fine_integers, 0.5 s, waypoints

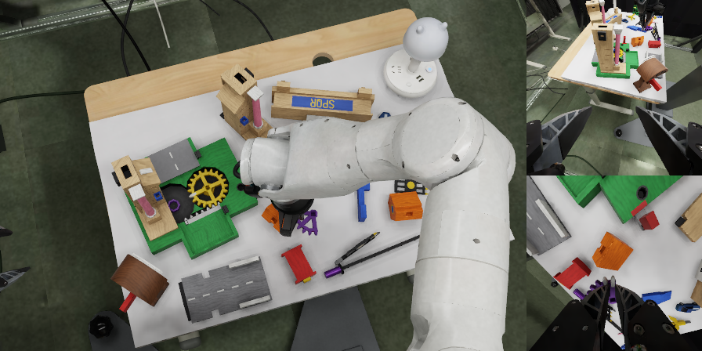R 357 -191 116, -9 -18 -98, 90 -43 0, 7. L 390 327 222, 15 -61 -78, -97 -25 1, 69. Camera 83 -37 1230, 31 -8 -95, -26 -96 0
35709,-19082,11588,25574,16115,-2647,717,38978,32741,22167,20752,-16124,7253,6934

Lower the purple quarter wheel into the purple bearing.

38336,-14050,14570,29567,8158,-3020,0,38973,32741,22169,20752,-16122,7257,6985
